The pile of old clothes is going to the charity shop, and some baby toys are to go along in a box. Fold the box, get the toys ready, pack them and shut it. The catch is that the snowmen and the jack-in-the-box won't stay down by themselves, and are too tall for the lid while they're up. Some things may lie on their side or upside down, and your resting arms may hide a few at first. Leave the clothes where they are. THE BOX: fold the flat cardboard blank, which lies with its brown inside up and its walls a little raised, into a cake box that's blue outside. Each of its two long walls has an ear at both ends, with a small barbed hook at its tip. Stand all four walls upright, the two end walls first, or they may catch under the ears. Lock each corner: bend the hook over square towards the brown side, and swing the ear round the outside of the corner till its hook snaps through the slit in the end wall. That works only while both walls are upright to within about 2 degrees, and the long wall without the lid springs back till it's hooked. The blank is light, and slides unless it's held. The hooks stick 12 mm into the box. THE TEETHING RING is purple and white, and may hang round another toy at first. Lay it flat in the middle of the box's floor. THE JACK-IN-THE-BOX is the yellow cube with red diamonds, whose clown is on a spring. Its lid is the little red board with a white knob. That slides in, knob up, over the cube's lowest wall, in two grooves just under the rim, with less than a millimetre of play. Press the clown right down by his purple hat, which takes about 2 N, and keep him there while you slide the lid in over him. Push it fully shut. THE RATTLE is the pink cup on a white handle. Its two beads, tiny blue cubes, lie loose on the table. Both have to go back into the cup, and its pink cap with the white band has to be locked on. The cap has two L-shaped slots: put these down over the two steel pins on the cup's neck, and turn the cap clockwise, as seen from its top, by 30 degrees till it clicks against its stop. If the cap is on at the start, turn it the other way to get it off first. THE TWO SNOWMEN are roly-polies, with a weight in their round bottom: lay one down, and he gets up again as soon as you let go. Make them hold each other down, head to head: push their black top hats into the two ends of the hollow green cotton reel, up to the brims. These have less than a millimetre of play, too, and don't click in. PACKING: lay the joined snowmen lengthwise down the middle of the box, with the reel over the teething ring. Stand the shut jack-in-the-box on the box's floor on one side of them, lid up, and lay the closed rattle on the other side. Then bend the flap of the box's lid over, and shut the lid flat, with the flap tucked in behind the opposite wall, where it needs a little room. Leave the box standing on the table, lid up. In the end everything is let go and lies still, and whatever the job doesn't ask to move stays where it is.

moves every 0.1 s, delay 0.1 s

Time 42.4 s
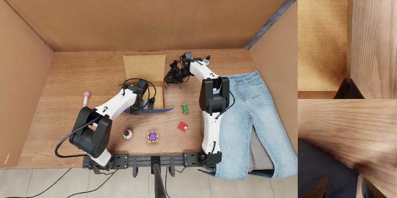C569 R528693353429570500570571501033 L486691303500600499501499400002

hold
hold
R499501498
R499501496
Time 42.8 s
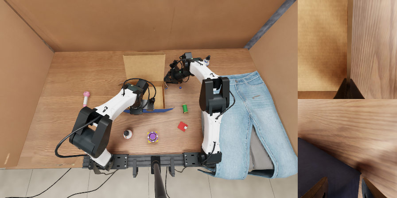C569 R528693353429570500570571501033 L486691303500600499501499400002

R498501495
R497501493
R497501494
R497501495
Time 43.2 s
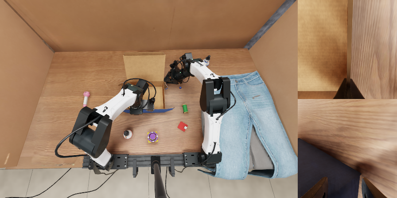C569 R528693353429570502570571501033 L486691303500600499500499400002

R497501495
R497501495
R497501495
R497501495
R497501496
R497500496
R497500496
R497500497
R497501497
R497500497
R497500497
R497500497
R497500498
R497500498
R497500498
R497500498
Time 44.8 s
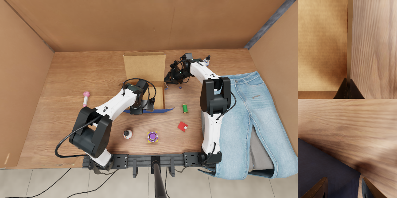C569 R529693352429570502570571500033 L486691303500600499500499400002

R497500498
R497500498
R497500499
R497500499
R497500499
R497500499
R497500499
R497500497
R497500495
